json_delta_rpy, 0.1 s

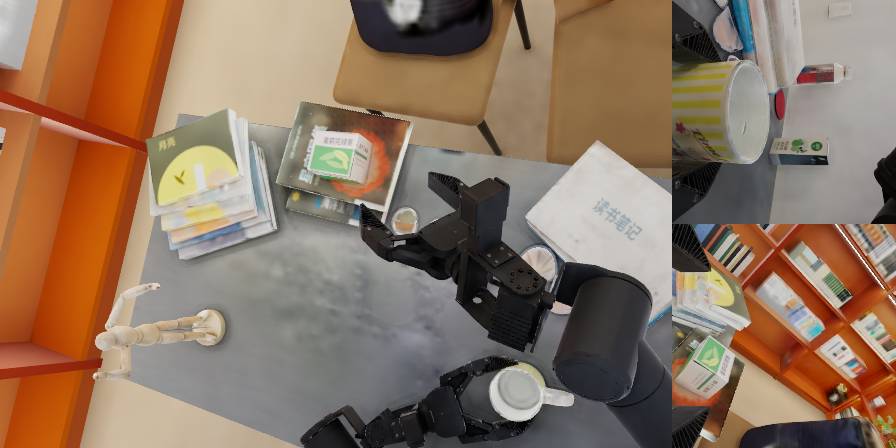R 441 47 282, 61 73 -29, 48 -64 -60, 108. L 159 -110 49, 36 -92 -14, -93 -36 -1, 77. Camera 292 -204 1022, 12 41 -91, 5 -91 -40

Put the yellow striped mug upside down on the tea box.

{"left": {"position": {"x": 9.9, "y": 4.1, "z": 7.7}, "rotation": {"roll": 0.8, "pitch": -2.5, "yaw": 0.7}, "grip": 0.34}}
